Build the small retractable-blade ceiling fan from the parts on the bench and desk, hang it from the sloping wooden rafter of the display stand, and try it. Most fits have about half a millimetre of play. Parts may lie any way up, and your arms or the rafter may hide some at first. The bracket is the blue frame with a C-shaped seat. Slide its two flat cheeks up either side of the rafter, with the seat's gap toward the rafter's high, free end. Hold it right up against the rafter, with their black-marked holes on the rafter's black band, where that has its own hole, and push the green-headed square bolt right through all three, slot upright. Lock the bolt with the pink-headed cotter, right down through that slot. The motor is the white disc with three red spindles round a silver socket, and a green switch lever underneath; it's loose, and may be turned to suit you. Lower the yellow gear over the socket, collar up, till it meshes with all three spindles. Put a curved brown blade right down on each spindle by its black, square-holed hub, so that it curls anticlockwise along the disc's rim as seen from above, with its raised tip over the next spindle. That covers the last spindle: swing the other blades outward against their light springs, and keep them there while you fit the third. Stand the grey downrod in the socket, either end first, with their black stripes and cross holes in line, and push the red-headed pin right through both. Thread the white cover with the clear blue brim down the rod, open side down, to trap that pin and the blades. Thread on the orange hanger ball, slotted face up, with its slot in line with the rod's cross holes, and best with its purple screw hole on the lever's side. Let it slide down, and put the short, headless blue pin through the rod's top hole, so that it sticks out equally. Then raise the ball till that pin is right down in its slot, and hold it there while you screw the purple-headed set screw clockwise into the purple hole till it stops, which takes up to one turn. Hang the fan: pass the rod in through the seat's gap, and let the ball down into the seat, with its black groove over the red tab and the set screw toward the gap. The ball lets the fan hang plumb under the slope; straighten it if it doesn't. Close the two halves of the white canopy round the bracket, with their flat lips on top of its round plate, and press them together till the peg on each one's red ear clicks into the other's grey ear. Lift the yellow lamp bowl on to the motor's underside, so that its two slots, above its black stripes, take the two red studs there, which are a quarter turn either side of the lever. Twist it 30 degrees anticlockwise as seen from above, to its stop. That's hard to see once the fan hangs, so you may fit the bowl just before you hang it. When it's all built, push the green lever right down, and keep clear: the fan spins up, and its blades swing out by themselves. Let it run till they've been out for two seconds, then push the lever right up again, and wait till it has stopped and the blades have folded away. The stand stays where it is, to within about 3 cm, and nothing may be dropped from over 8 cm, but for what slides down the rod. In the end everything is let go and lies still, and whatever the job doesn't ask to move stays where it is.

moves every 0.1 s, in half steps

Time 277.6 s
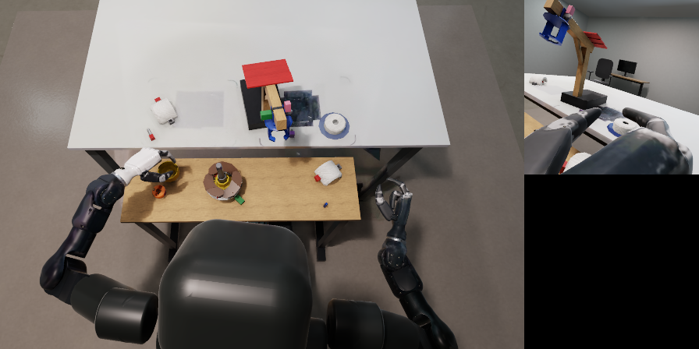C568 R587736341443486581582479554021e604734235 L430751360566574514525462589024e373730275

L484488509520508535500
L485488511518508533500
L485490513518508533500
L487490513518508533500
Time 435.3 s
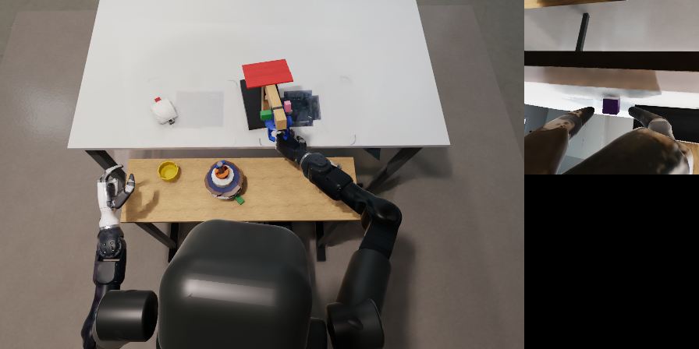C568 R525768395523551583403511520035e577721310 L400736350561477576421483559031e395753240

R499504510
R498500508
R496500508
R497504510
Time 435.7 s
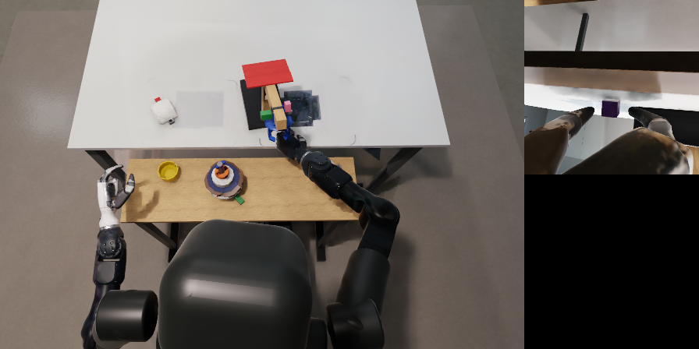C568 R526769397523551583403511520035e575722311 L400736350561477576421483559031e395753240

R499506512
R499506512
R498502508
R496500502
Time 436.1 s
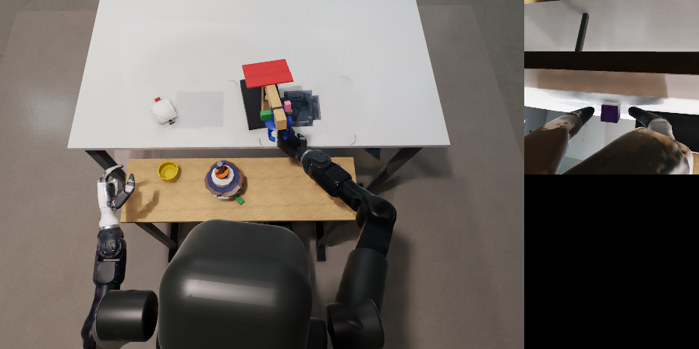C568 R526770399523551583403511520035e574722311 L400736350561477576421483559031e395753240

R496498500
hold
R496500500
R494500500
R496500500
hold
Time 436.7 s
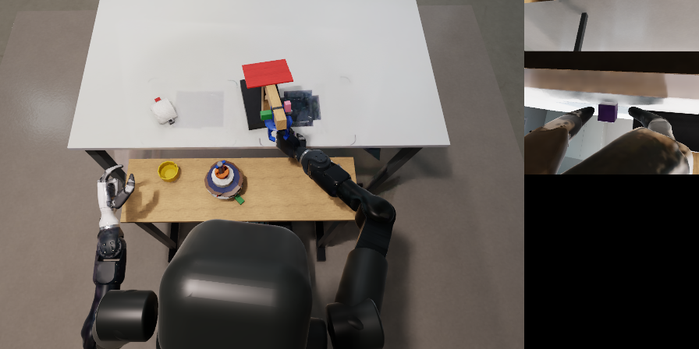C568 R525770399522551583403511519035e573722311 L400736350561477576421483559031e395753240

hold
hold
R500498500502500502468
R500500500502500502468
R500502498500500500489
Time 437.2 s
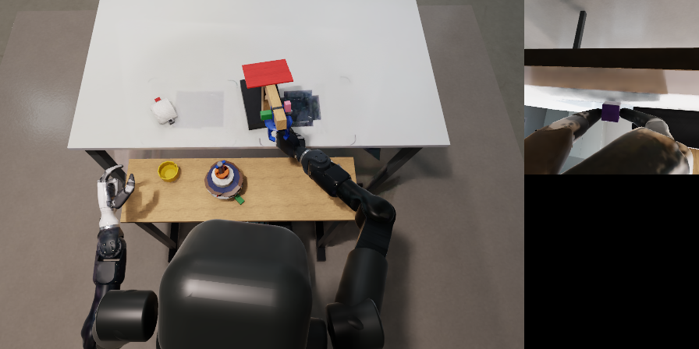C568 R525769399522550584402510519015e573722311 L400736350561477576421483559031e395753240

R500502500500500500489
R502502500500500500489
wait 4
R500478500
R500458500
R498448496495498514490
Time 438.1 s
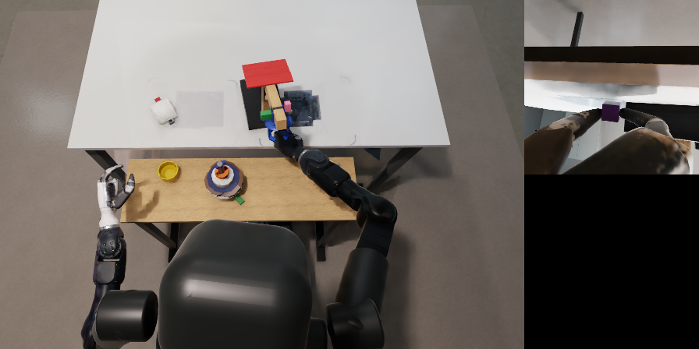C568 R523766398519552583402508517015e575721311 L400736350561477576421483559031e395753240

R500440498493498528490
R497452490492498534490
R493466482490498535490
R489482477490498535490
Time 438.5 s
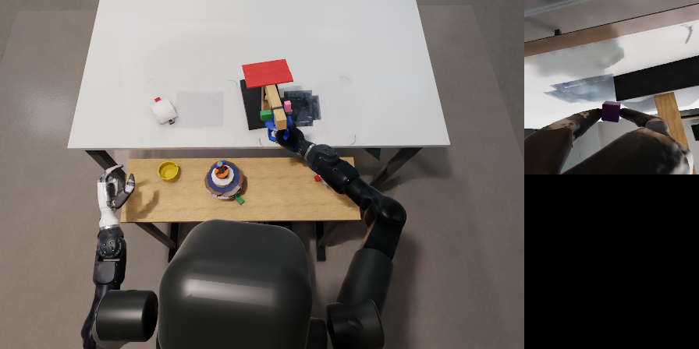C568 R520756396504559580402485516015e579719310 L400736350561477576421483559031e395753240

R489490473488496535490
R484496471488496535490e515512483
R484496471488498535490
R482494471490498535490
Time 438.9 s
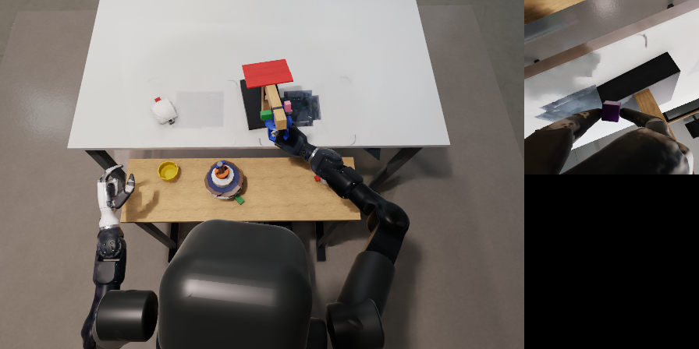C568 R516754390486565575409463515016e581722307 L400736350561477576421483559031e395753240

R480496469490496537490
R478498469488496537490
R476502467488498537490
R474502465488496537490
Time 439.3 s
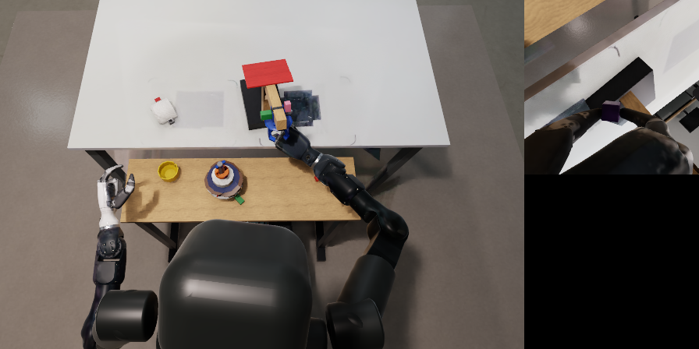C568 R513752385469563571421442517016e582727302 L400736350561477576421483559031e395753240

R470506462486496537490
R470506464486496537490
R466504462488494537490
R466506460488494537490
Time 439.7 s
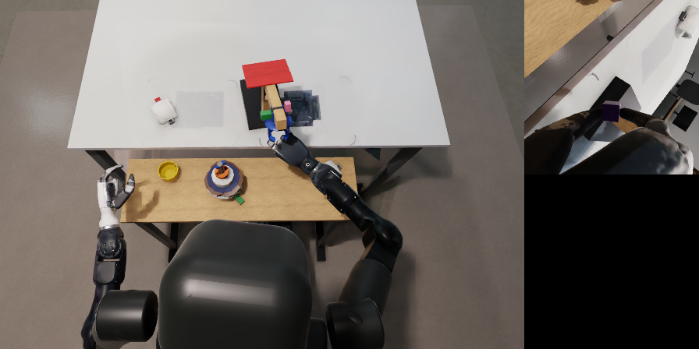C568 R507751379451558565437425520016e580733298 L400736350561477576421483559031e395753240

R466506460486496537490
R464506458486496539490
R462504456488494539490
R460506454486494539490e477532477
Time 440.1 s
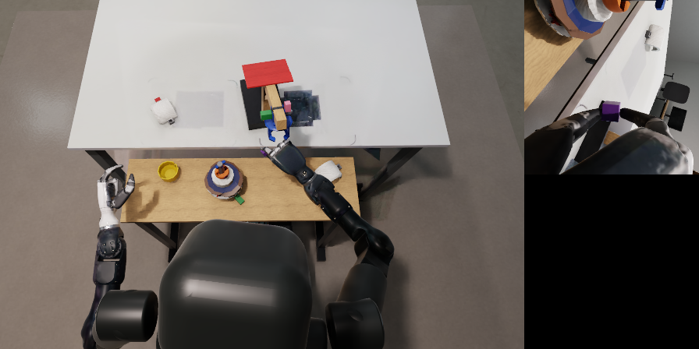C568 R501750372435547559458412524016e576740293 L400736350561477576421483559031e395753240

R460506456486496539490e475530477
R460506456488496537490
R460504456488496537490
R455506450486494537490
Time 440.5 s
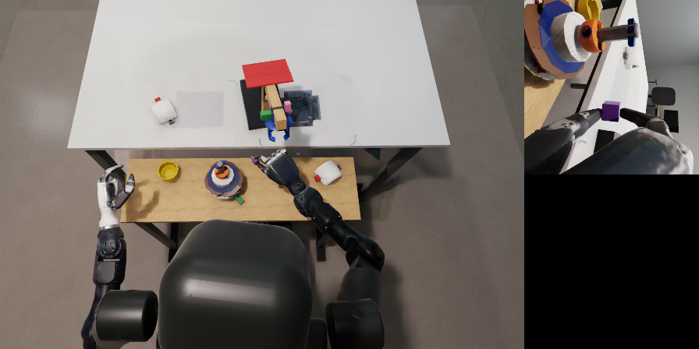C568 R494750364423534554480407530016e570746288 L400736350561477576421483559031e395753240

R455504448486494539490
R453502448486496539490
R455500452488496535490
R464500464491496526490e471518484
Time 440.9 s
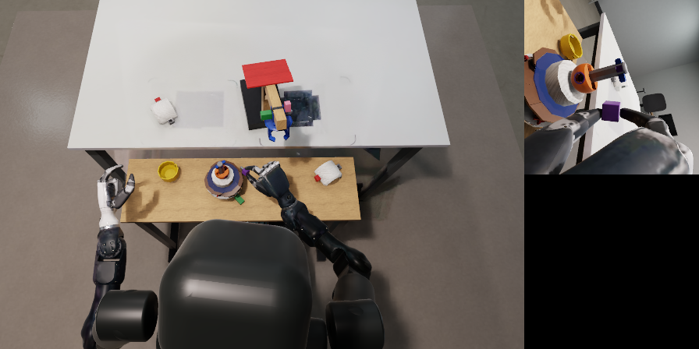C568 R486750355416518550502407537016e563752282 L400736350561477576421483559031e395753240

R470498472493498520490e479510489
R477496477495498514490
R481494481495498512490
R483494481497498510490
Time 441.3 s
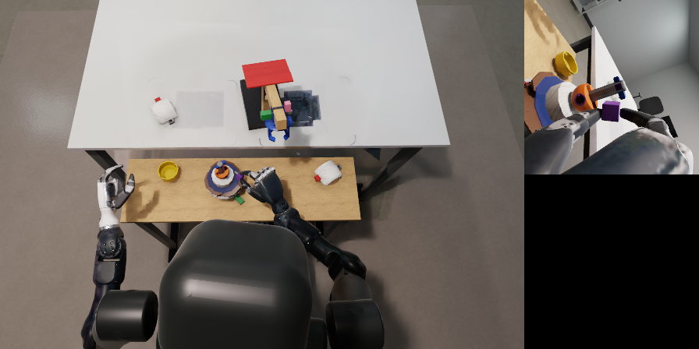C568 R482749351414512549510409539016e560754280 L400736350561477576421483559031e395753240

R485496483497500510490
R487496487496500508490
R487498487496498508490
R489496487498498508490
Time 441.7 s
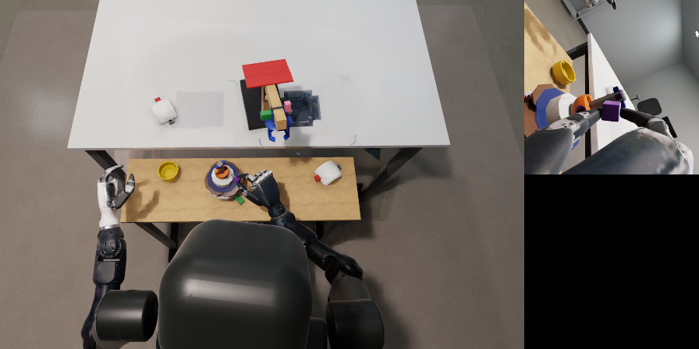C568 R480748348413508549514410541016e558755278 L400736350561477576421483559031e395753240

R489498489498500508490
R492500492
R494500494
R498500496
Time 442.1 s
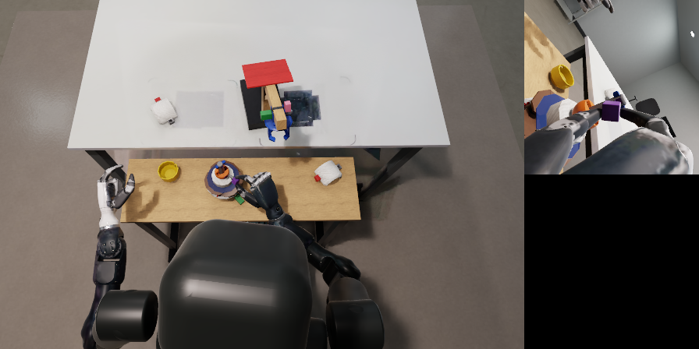C568 R479748347413506549517410541016e556756277 L400736350561477576421483559032e395752241

R498500498
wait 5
L528500507496510508505
L559500515493520514505
L559498517495522514500
L559488519497526514507
